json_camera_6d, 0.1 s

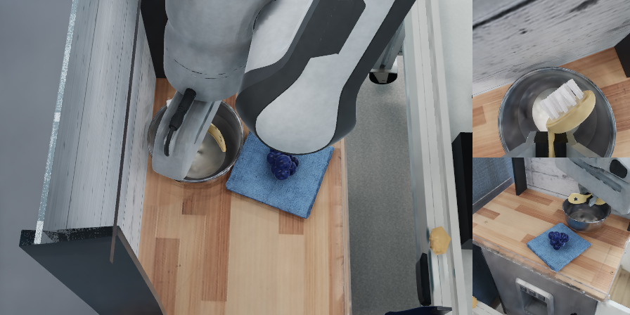R -43 -38 791, -11 49 86, 35 -79 50, 3. Camera 798, 0 -37 -93
{"arm": {"position": [-0.043, -0.038, 0.791], "rotation": [-0.932, -0.352, 0.084, 0.346, -0.795, 0.499], "gripper": 0.003}}

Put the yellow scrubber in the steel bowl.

{"arm": {"position": [-0.043, -0.030, 0.809], "rotation": [-0.932, -0.349, 0.094, 0.347, -0.791, 0.503], "gripper": 0.000}}
